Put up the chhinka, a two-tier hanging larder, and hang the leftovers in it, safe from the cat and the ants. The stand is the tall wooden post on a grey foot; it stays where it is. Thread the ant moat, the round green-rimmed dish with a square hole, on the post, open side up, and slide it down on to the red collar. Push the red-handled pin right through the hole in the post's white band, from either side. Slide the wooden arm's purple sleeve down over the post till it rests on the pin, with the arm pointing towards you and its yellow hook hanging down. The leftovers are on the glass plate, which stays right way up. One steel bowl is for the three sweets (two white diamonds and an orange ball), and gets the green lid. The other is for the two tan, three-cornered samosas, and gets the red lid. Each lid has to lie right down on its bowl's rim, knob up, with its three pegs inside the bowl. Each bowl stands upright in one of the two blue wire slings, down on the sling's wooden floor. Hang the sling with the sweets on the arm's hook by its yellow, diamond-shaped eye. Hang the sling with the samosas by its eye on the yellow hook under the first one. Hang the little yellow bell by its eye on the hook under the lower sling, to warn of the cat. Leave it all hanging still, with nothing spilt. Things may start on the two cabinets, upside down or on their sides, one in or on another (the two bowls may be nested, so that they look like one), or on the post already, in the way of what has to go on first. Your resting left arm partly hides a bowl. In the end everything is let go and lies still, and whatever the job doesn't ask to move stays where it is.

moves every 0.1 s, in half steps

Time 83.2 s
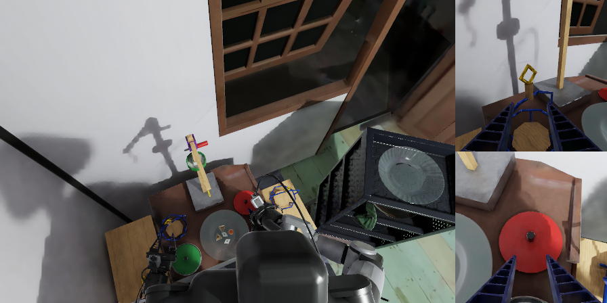C563 R525821339457569558580499560041e602737266 L432799302513503599599501487045e412730222

L523522434458500505500
L544516448453500503500
L551518456453498503500
L558524458453498503500
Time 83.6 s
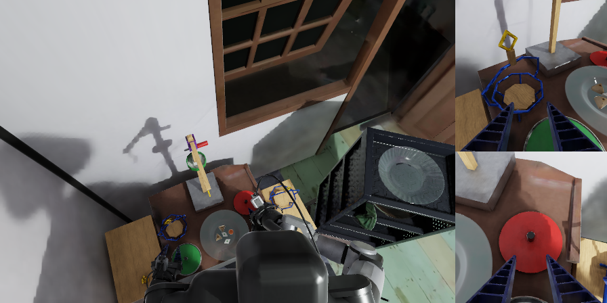C563 R525821339457569558580499560041e602737266 L439805291510538592599503488045e404718215

L562532452451500503500
L547528430454502502500
L532522412461502502500
L516518419469502502500
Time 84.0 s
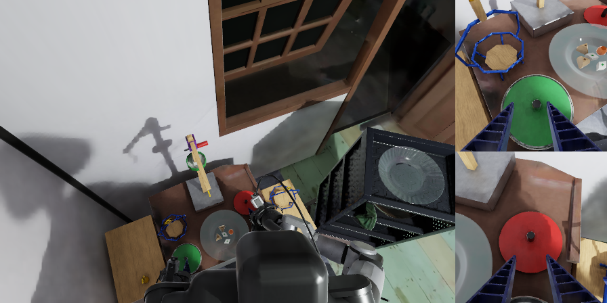C563 R525821339457569558580499560041e602737266 L447811276509565576599502486045e402712213

L511506437476500497500
L502500468487500500500
L505500488
hold
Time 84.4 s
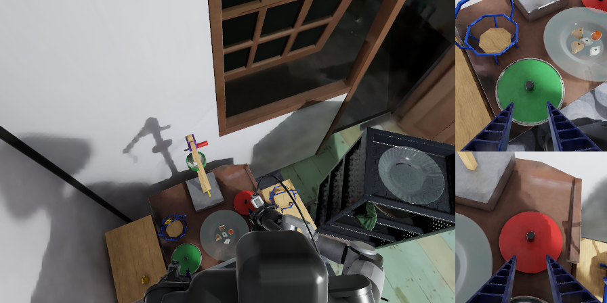C563 R525821339457569558580499560041e602737266 L448811271510570571599500486045e401710213

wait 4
L501514508
L501530523
L502536537
L501538542
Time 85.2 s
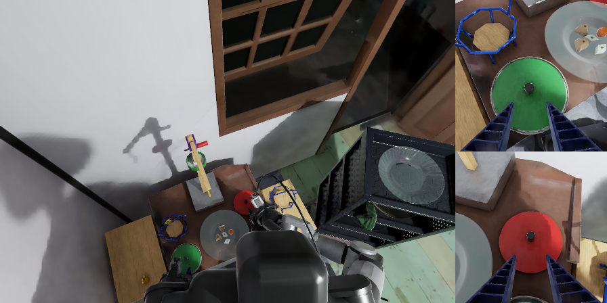C563 R525821339457569558580499560041e602737266 L449818274510571570599500486045e402714214

L502534537
L500528534
L501522529
L501518529
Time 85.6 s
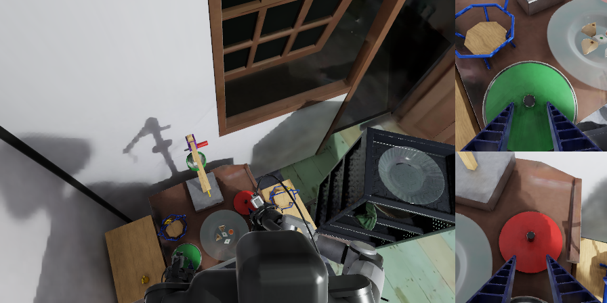C563 R525821339457569558580499560041e602737266 L449824280510571570599500486045e405720216

L500510519500500500460
L499502511500500500460
L500498506500500500470
L500498506502500499487
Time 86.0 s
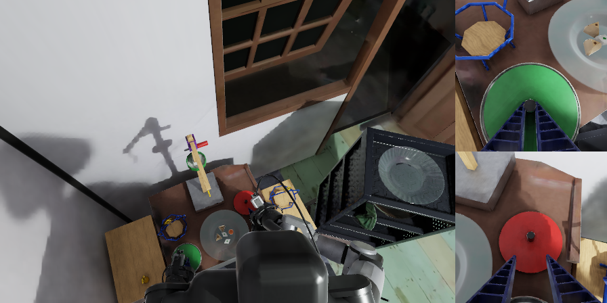C563 R525821339457569558580499560041e602737266 L450825281510571570599500486015e405721217

L500498506502500499487
L499498504500500500487
L501480502
L501462504
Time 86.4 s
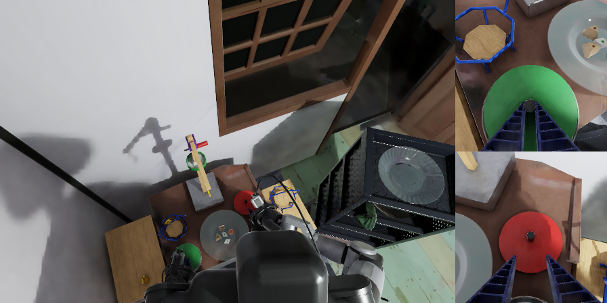C563 R525821339457569558580499560041e602737266 L450822282510571570599500486015e404719218

L500446500
L500436500
L503446501e484466490
L503458501e490474489
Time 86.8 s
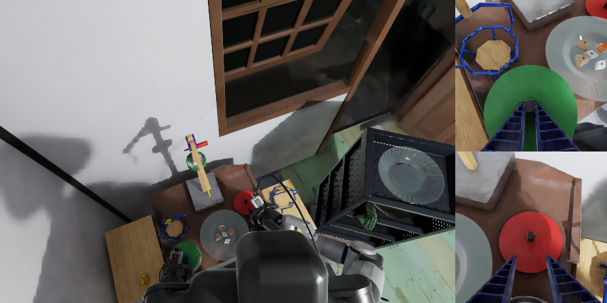C563 R525821339457569558580499560041e602737266 L450811282510571570599500486015e400712217

L499478498
L500492500
hold
hold
L477504493503494503490
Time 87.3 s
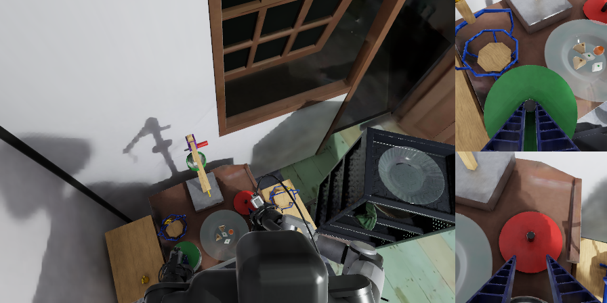C563 R525821339457569558580499560041e602737266 L449809282509570570599500487015e400711216

L454510488507486508490
L435512481504480511490
L429508481504476511490
L441504486504480511490
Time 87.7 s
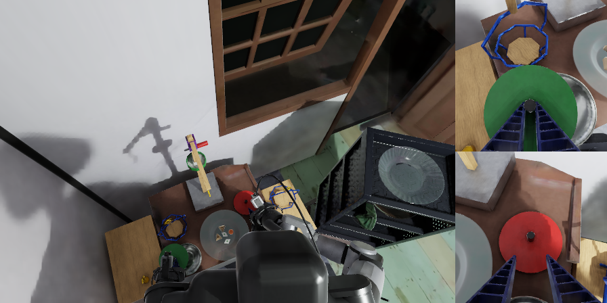C563 R525821339457569558580499560041e602737266 L437811279494568573600508501015e401711212

L441498486502480512490
L432490491502476512490
L447490492501480508490
L449488500498480507490
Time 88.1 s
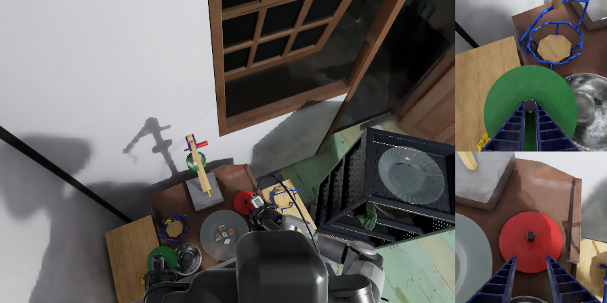C563 R525821339457569558580499560041e602737266 L424810277478567571598515516015e402710210

L437486506498476507490e500492494
L440486511500480506490e498492494
L444504516499482498490
L442516523499484492490
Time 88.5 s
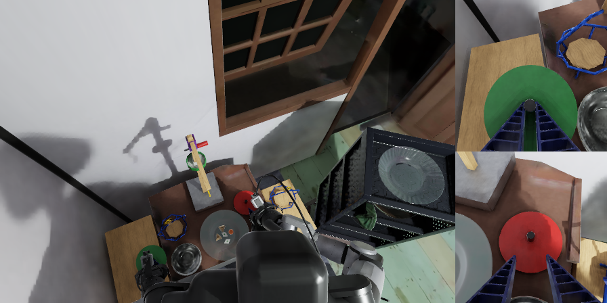C563 R525821339457569558580499560041e602737266 L412809279467568566594516530015e401709211

L435518532499486492490
L443530533500490487490
L450542535503494484490
L451546531501496485490
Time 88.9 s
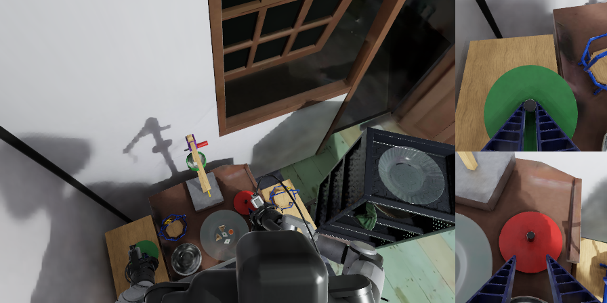C563 R525821339457569558580499560041e602737266 L402817285471571564593505536015e399709215

L463550521501496489490
L478548516502498493490
L488542508
L489526506e517526493
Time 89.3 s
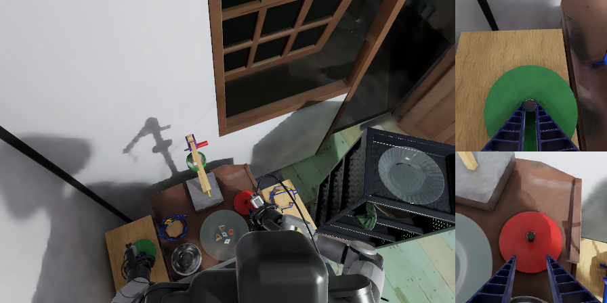C563 R525821339457569558580499560041e602737266 L398826288474572564593501537015e402714216

L495522504e516524491
L496524499
L497522499
L499516503
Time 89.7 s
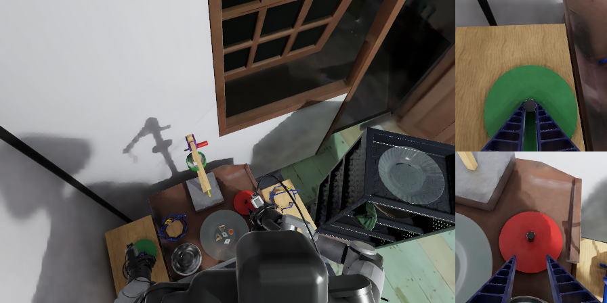C563 R525821339457569558580499560041e602737266 L398830288473572564593501537015e404718215

L500514500
L500510500
L501508502
L501510502
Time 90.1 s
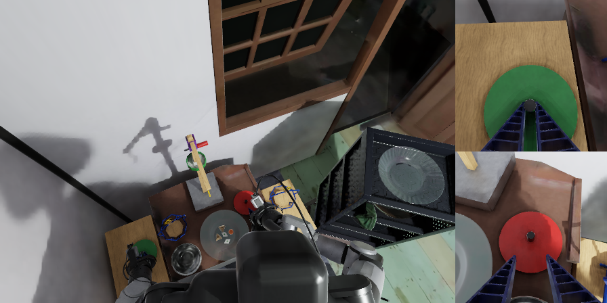C563 R525821339457569558580499560041e602737266 L397832288473572564593501537015e405720215

L501512502
L501512502
L501506502
L502502499
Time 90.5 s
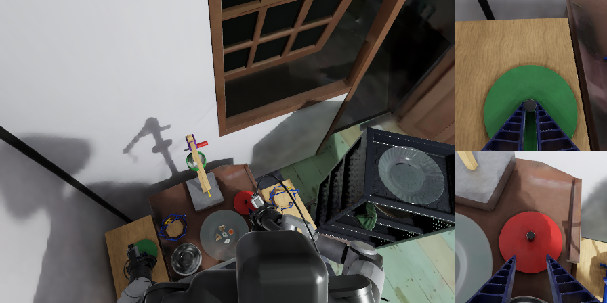C563 R525821339457569558580499560041e602737266 L397834288473572564593501538015e406722216

hold
hold
R509482489503504495500 L502502499501500497529
R517464475506508492500 L502502499501500497529
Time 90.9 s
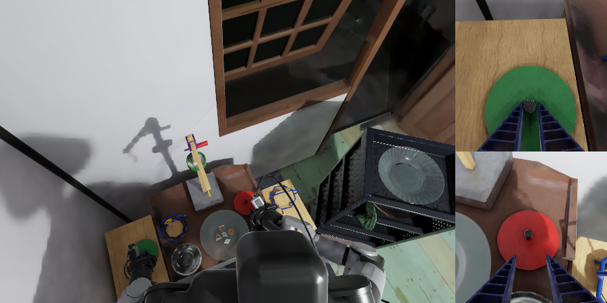C563 R527819337460570560581496559041e604737264 L398834288474572564593500537029e406721215

R536444461508514498500 L503486482500498500522
R557436456511520501500 L511468469
R572432462506518504500 L520452458
R574430470499512509500 L524442452499500498500
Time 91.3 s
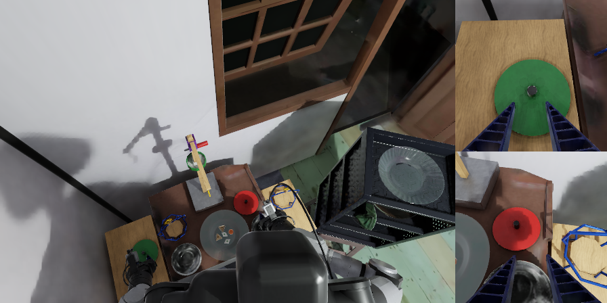C563 R540806330467566567587494548041e614734252 L400826281473572564592500538042e404715212

R577426485494508506500 L535452478493490483500
R570428488490504503500e568428495 L543464509487478473500
R552440498492502501500e549438501 L549472541488476468500
R537456498492502501500 L551482548487474466500
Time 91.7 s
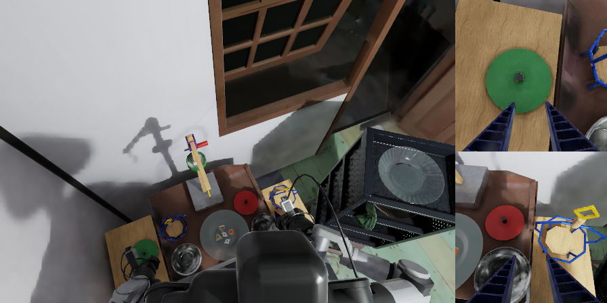C563 R553793327468570563589500546041e626721251 L408821281478583551583488555042e398707217

R517476501 L551480548486472469500
R504490505 L555478547484472471500
L562478543484470471500e494504546
L565476540487468473500e500512538
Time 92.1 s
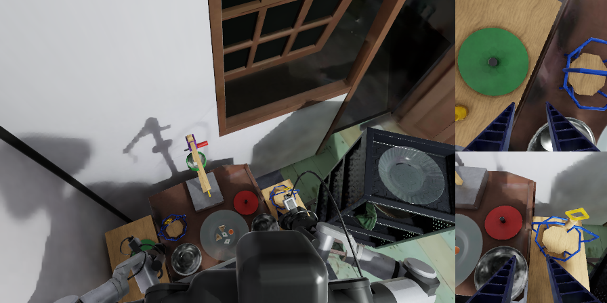C563 R554791328468571563589500545041e628718252 L420817288487593534564482574042e395706229

L577472538488466475500
L587472535486464477500
L598474531488462481500
L604476527489462485500
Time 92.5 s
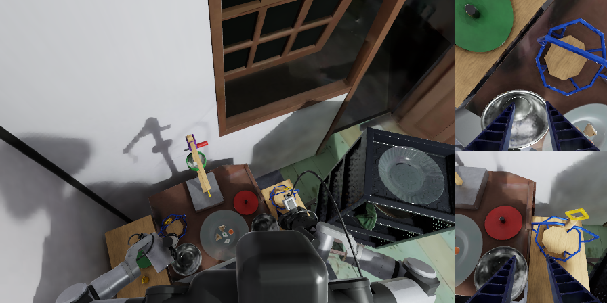C563 R554791328468571563589500545041e628718252 L438813291494598519538484591042e399714237

L609480526492464488500e552588530
L607484526493464492500e567592531
L607492526494462494500
L603498534496464495500
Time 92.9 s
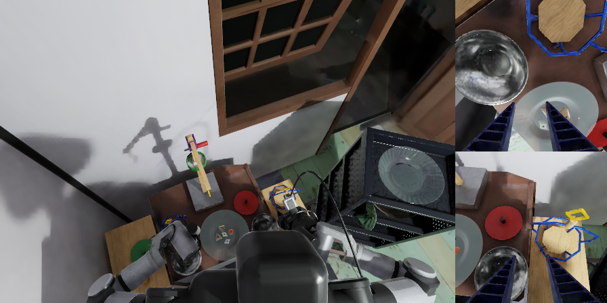C563 R554791328468571563589500545041e628718252 L460811295496599511511490599042e413732245

L601508532494464496500
L600512535494464496500
L597516540494464496500
L596518543494464496500
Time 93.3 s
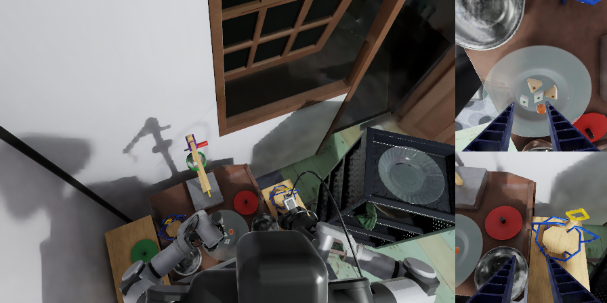C563 R554791328468571563589500545041e628718252 L482813302498600505485495599042e432742255

L588520545495466497500
L584524544495468497500
L560520537495474497500
L544514532497480499500
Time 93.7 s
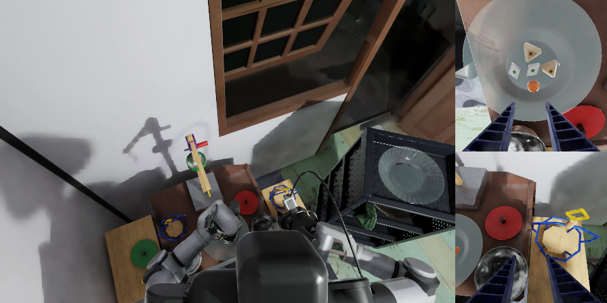C563 R554791328468571563589500545041e628718252 L498817308500600500466500594042e448745262

L519508521500488500500e514490525
L506502511e495492516
L492502507
L497500505
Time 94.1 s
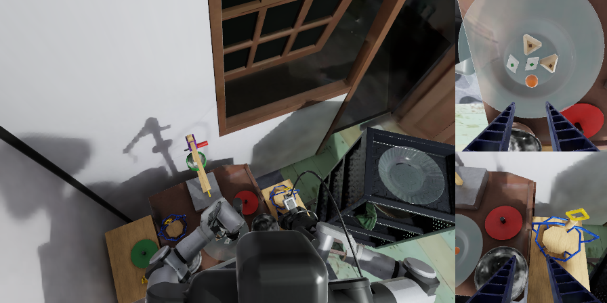C563 R554791328468571563589500545041e628718252 L500818310500600499463501593042e449744265

L497500505
L497500505
L497500505
hold
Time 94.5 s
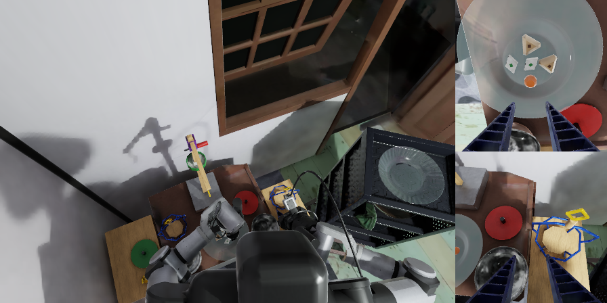C563 R554791328468571563589500545041e628718252 L499818310500600500463500593042e449744265

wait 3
L498520501
L498538501
L496552493
L499558490
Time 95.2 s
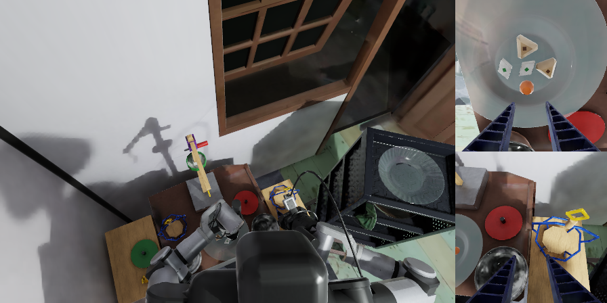C563 R554791328468571563589500545041e628718252 L499825311500600501462499593042e450745265

L499552490e504498505
L499544492e503496510
L496534499
L497532497
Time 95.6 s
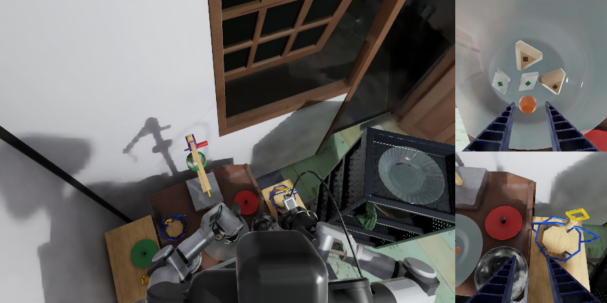C563 R554791328468571563589500545041e628718252 L498834311500600500462500593042e451744265

L503518497500500500494
L501506497500500500494
L503500497500500500488
L503500497498500501488
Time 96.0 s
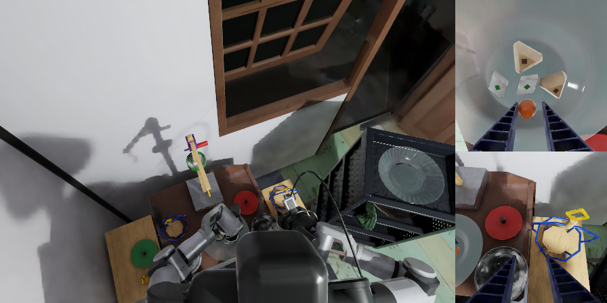C563 R554791328468571563589500545041e628718252 L498835311500600501462499592033e452744265

L503500497497500499488
L503500497499500498488
L500502500500500500488
L499502498500500500488
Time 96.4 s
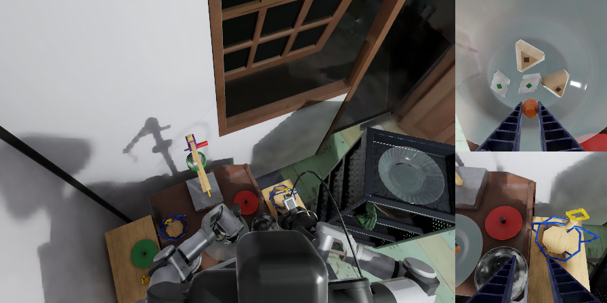C563 R554791328468571563589500545041e628718252 L499835310500600500462500593022e452745265

L499500498500500500494
L499500498500500500494
L499482498500500500494
L500464500500500500504
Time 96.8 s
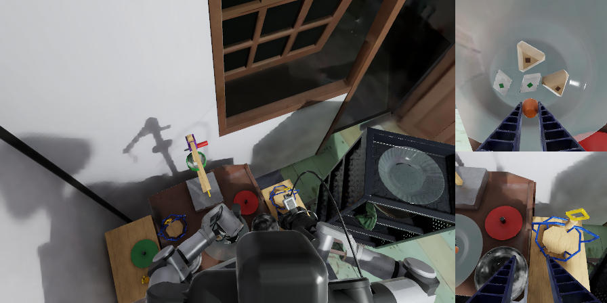C563 R554791328468571563589500545041e628718252 L498833310500600500462500593022e451744265

L503446501
L503438501e475488514
L503446503e478486518
L502456506
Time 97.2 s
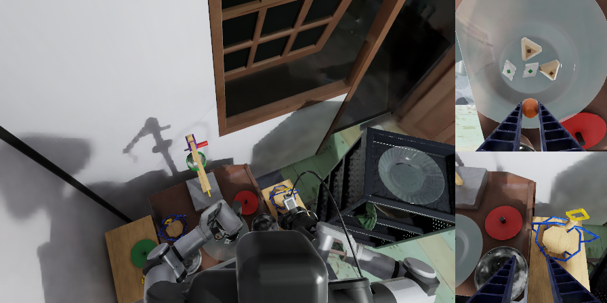C563 R554791328468571563589500545041e628718252 L498823310500600500462500592022e447743267

L501476502
L501490504
L501498504
L501498504
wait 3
L479494488
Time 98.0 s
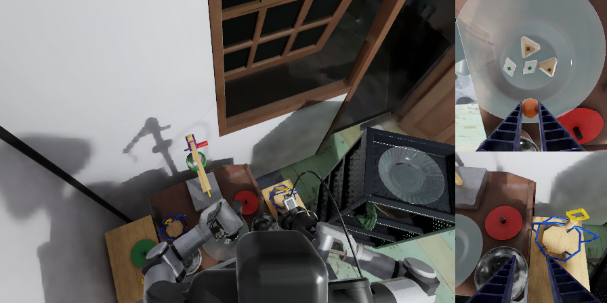C563 R554791328468571563589500545041e628718252 L498820310500600501462499593022e445742267

L458490474
L443492462
L442492458
L440492458
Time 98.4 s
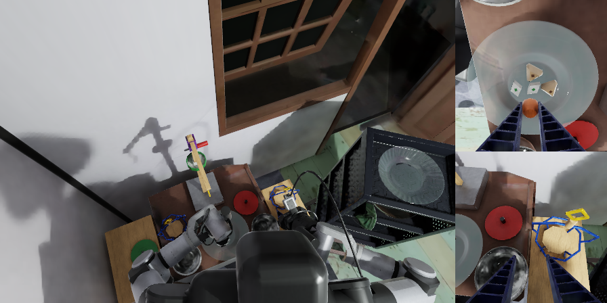C563 R554791328468571563589500545041e628718252 L487818303500600501462499593022e435742261

L464496474
L464498474
L451496465
L438498457
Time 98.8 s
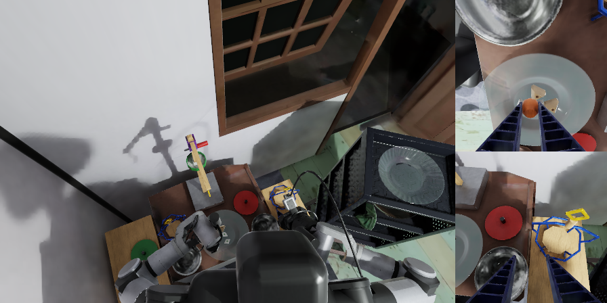C563 R554791328468571563589500545041e628718252 L477817297500600501462499592022e426739254

L464498472
L462500472
L451500465
L438504457
